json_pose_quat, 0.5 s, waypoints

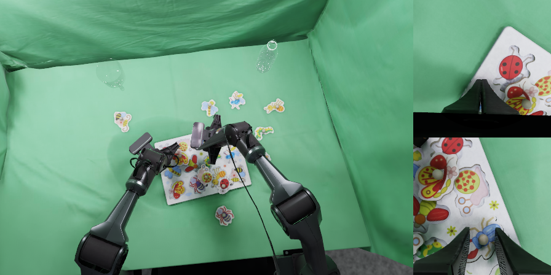R 432 -17 24, 10 42 -90, 98 -21 1, 26. L 372 134 20, 0 -2 -100, 60 -80 2, 0. Camera 251 -7 1037, 19 -2 -98, -10 -100 0
{"right": {"position": [0.432, -0.017, 0.024], "rotation": [0.137, -0.758, -0.614, -0.174], "gripper": 0.026}, "left": {"position": [0.372, 0.134, 0.020], "rotation": [0.009, 0.949, 0.314, -0.001], "gripper": 0.000}}

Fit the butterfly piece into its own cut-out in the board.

{"right": {"position": [0.478, -0.062, 0.064], "rotation": [0.121, -0.813, -0.532, -0.203], "gripper": 0.028}, "left": {"position": [0.377, 0.134, 0.055], "rotation": [0.019, 0.967, 0.253, 0.005]}}
